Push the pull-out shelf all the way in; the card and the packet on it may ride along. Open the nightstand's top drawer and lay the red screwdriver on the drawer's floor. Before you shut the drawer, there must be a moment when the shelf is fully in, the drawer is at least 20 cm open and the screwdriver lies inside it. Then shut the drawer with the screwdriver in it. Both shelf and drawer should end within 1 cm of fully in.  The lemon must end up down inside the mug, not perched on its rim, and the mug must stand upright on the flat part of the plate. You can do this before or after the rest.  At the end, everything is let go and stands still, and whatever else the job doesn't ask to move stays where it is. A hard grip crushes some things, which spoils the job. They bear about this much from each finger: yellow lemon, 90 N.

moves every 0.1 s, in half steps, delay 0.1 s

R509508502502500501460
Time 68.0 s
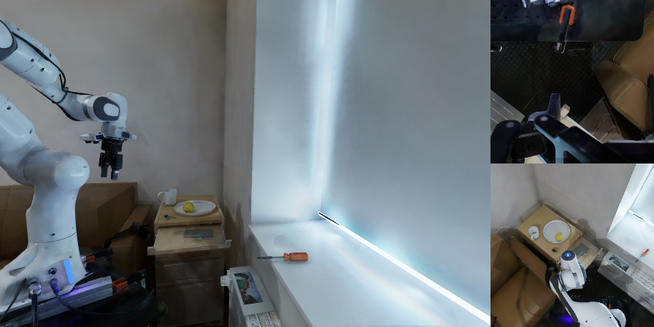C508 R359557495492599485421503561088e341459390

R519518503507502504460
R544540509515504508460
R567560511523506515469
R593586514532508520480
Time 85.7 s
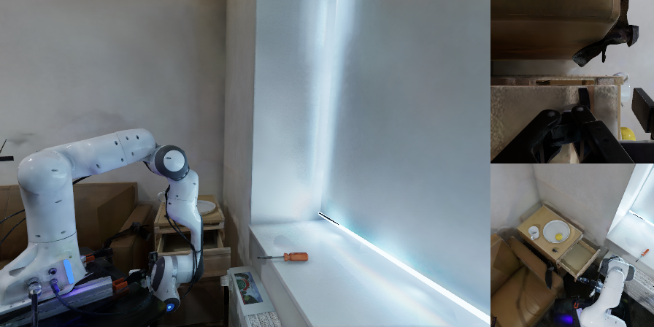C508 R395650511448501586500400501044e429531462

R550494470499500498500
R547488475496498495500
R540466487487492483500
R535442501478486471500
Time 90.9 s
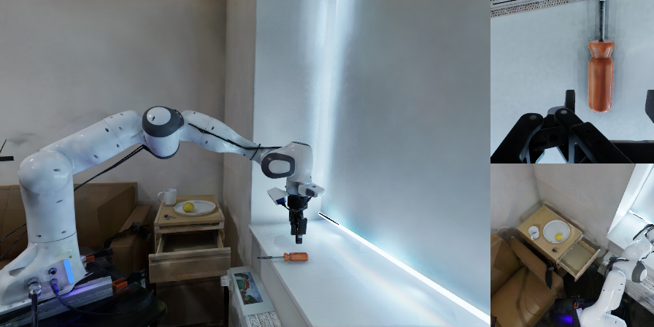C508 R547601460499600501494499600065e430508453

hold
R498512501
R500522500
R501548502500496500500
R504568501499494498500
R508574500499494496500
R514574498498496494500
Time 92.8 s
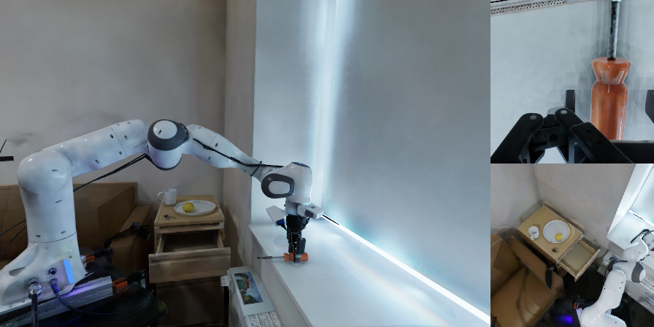C508 R546619460497600500491499600065e433517453

R510504497
R506504498
hold
hold
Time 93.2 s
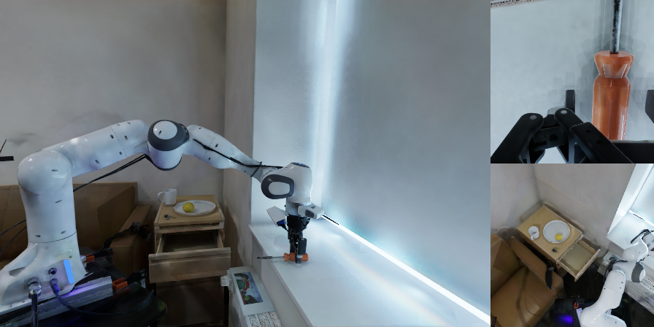C508 R547620460499600500491500600065e433518453

hold
hold
hold
R498498501500500500460
R498498501500500500460
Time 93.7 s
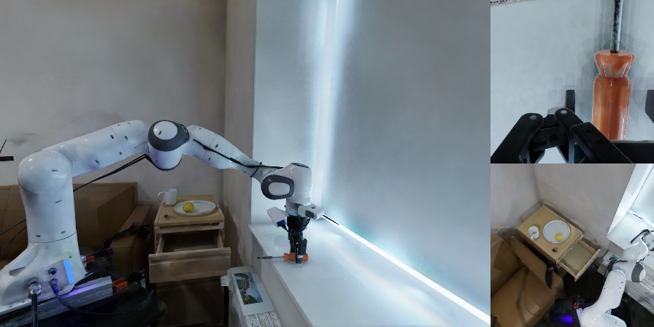C508 R547620460500600500491500600063e433518453

R498498499500500500460
R498498499500500500460
R498498499500500500460
R498498499500500500469
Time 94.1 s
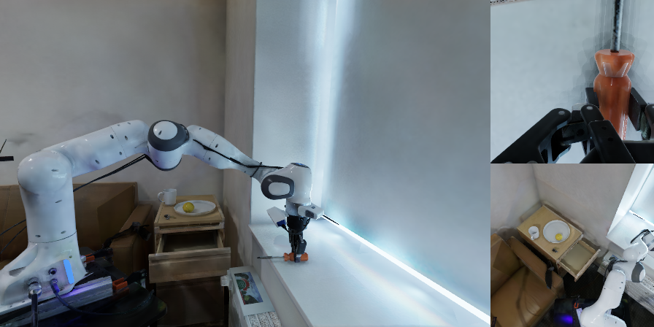C508 R547620460500600500491500600030e433518453

R498498499500500500470
R498498499500500500470
R498498499500500500470
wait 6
R496486499
R496472501
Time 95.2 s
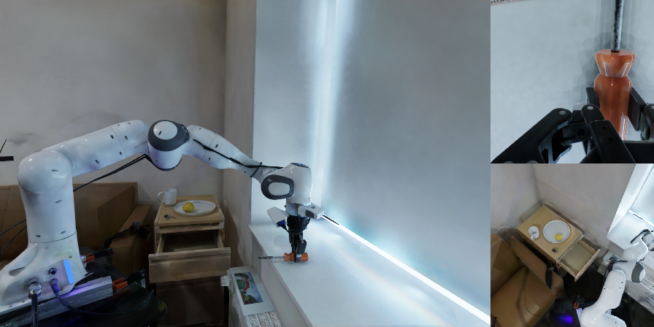C508 R547619460500600500492500600030e433517453

R494438502
R492408502
R467402501
R440406502
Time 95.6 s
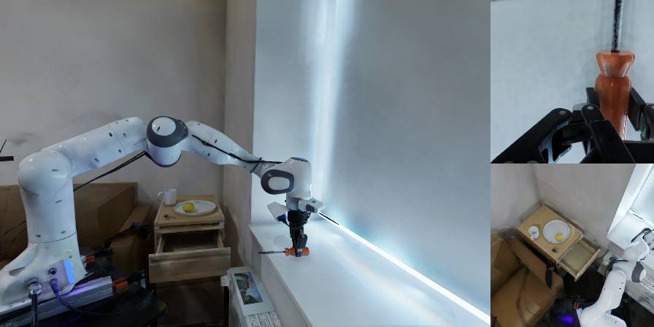C508 R548613460502600501492499600030e431513454

R391440505498500507490
R355468506498500507490
R326492508
R305502507
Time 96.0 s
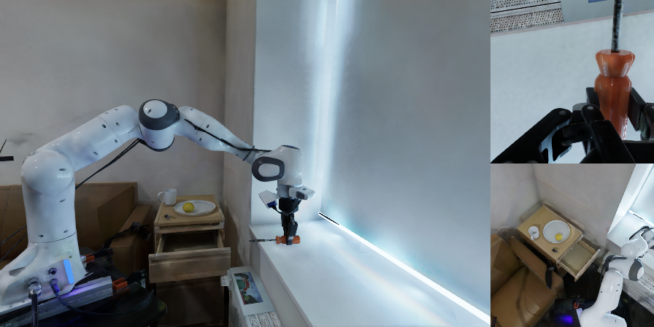C508 R534605463500600500491500600030e421497459

R301506517499498502490e381368512
R306504526e387376496
R324502546502494499490
R342502566504494499490
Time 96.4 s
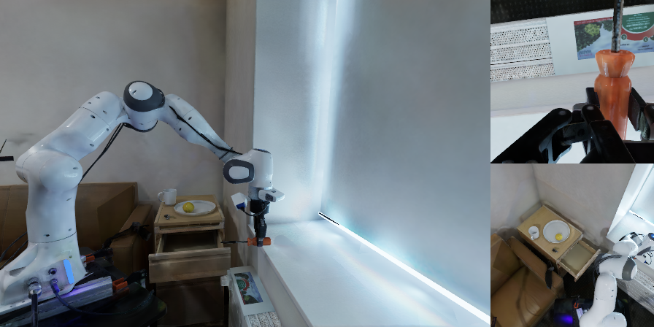C508 R507609468499600498488502599030e406483464

R366506593504492499490
R385510612503492497490
R404514626503490497490
R415518631501490496490
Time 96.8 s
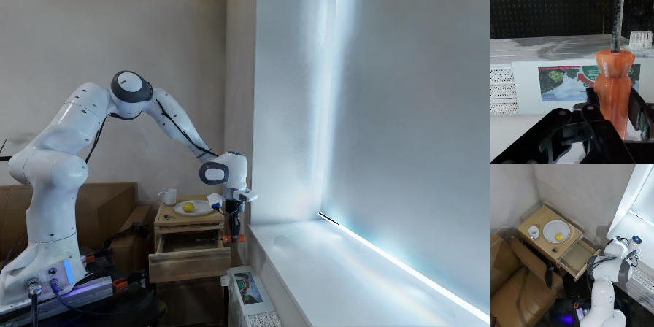C508 R484613485498600499479500598030e395476467

R423520635501490496490
R429522635501490496490
R433526636501490496490
R437530635501490496490
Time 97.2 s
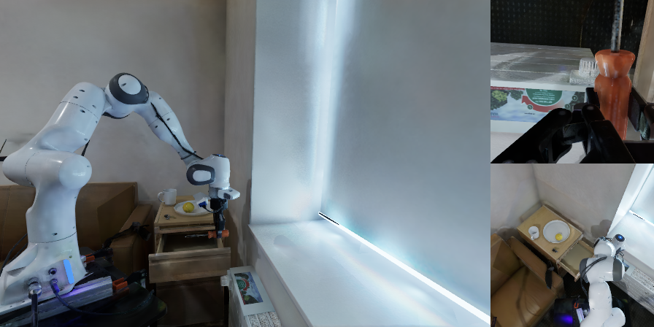C508 R467618507498600500468499595030e387477472

R440536637499492496490e479536545
R443540642498492494490e483546550
R449542647498490494490
R452544650498490494490
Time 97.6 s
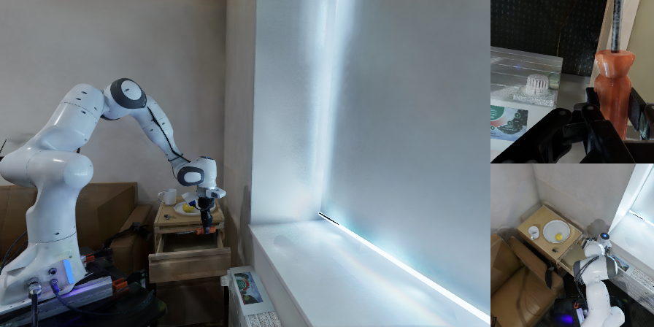C508 R453622525497600500461499592030e383479476

R461558639498492494490
R469570631498494494490
R487590603
R502604582498500494490
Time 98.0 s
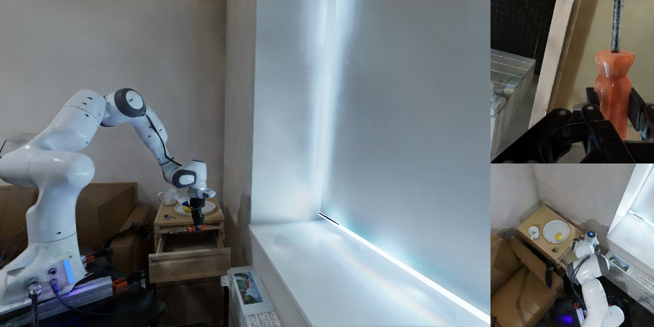C508 R438631546498600500452499588030e379487484

R520622559
R529636544499506496490
R535644536501508498490
R536648532502510499490
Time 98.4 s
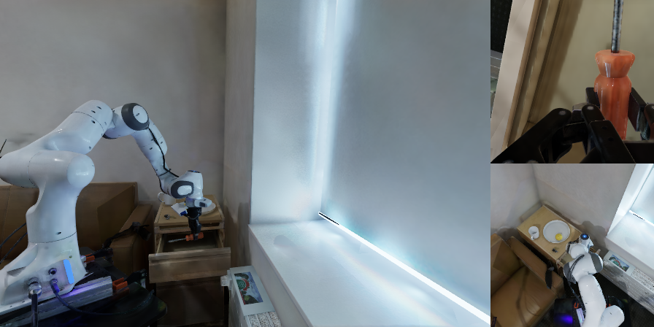C508 R436647550500600498449501586030e379500491

R538634531504510499490
R535618530504510501490
R533592530504510501490
R533572530504510501490
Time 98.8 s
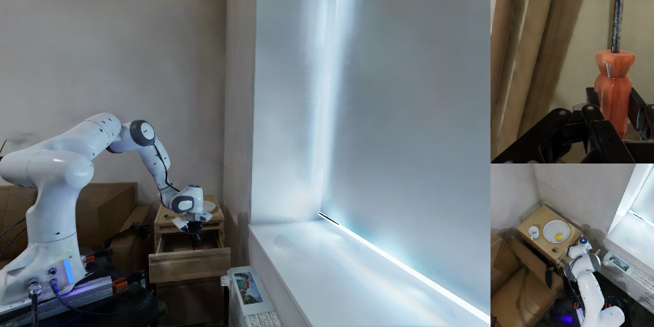C508 R437665551500600497449502586030e382513495

R531554529506510500490
R528544526506510500490
R527536522504510501490
R526532520504510501490
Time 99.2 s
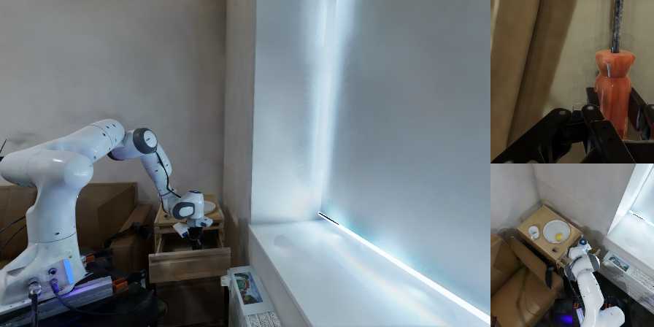C508 R437670552500600498449502586030e384520496

R526524518504510501490
R525520516504510501490
R523516515504510501490
R523514515504510501490
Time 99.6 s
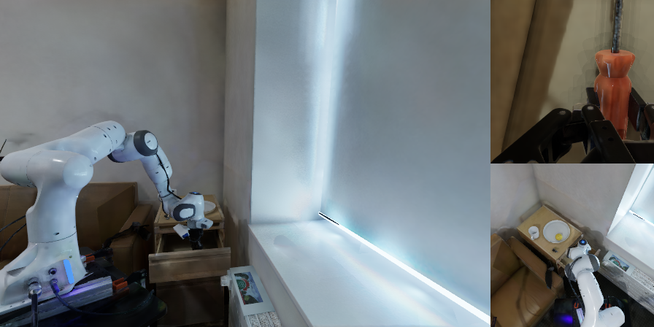C508 R438672552500600498449502586030e384521497

R522514513504510501490
R524514512504510501490
R522514511502508501490
R515510510
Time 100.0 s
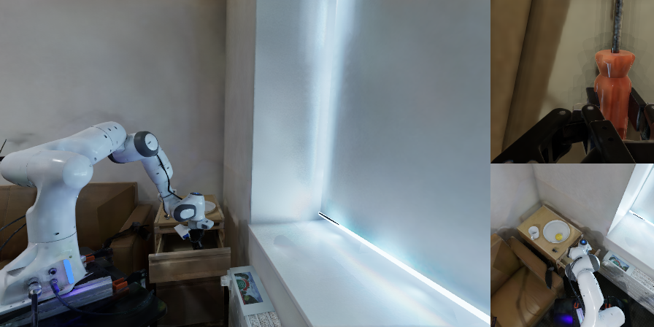C508 R440673553500600500452500588030e385523496

R506506509
R497502505
R492498502
R493496498
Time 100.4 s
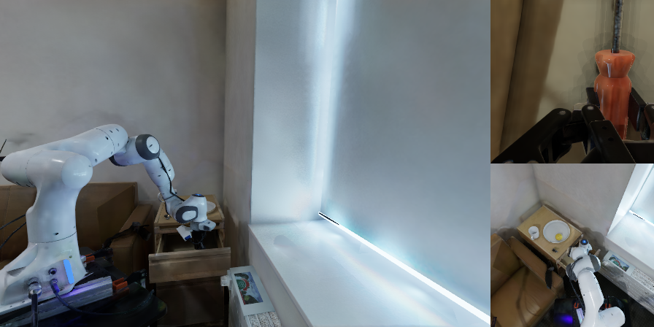C508 R441674555500600501453499588030e386525496

R495494497
R496494495
R498494494
R498494494
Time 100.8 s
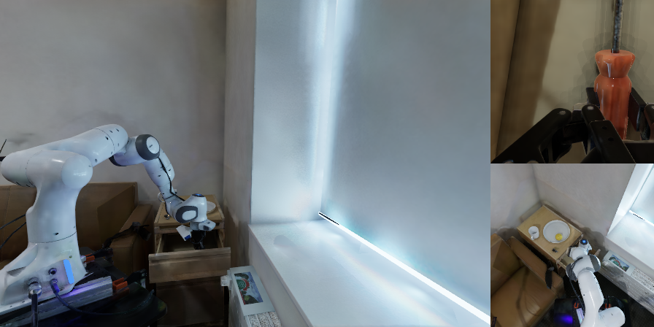C508 R440674555499600500453499588030e386525496

R498494494
R498494494
R501494496
R501496496
R501496496
R501496496
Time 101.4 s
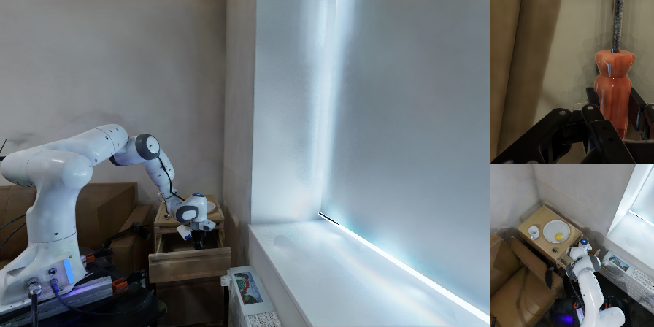C508 R440674555499600500453499588030e386525496

R499496496
R499498496
R497498497
R497500497499500498520
R499500498499500498520
R502500499499500498520
R502500501502500499514
